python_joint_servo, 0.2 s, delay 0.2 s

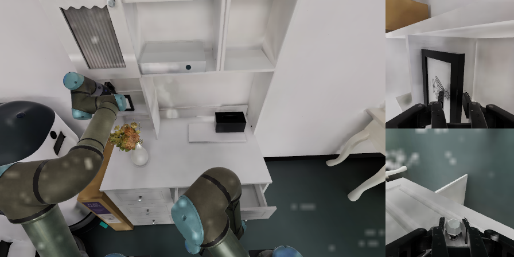R joints 136 -46 149 -190 -136 38, 244 -137 -101, 48 -53 -70, 0 80 -60, 30. L joints 95 -66 73 -137 -103 95, 797 443 368, 64 -18 -74, 76 -1 66, 33. Camera -75 13 988, 69 -1 -72, -4 -100 -2
right.servo_j([2.375, -0.795, 2.601, -3.319, -2.370, 0.668])
right.gripper.move(0.030)
left.servo_j([1.654, -1.150, 1.275, -2.398, -1.805, 1.655])
left.gripper.move(0.033)

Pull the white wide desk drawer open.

right.servo_j([2.639, -0.895, 2.665, -3.028, -2.321, 1.031])
right.gripper.move(0.000)
left.servo_j([1.656, -1.147, 1.276, -2.398, -1.806, 1.655])
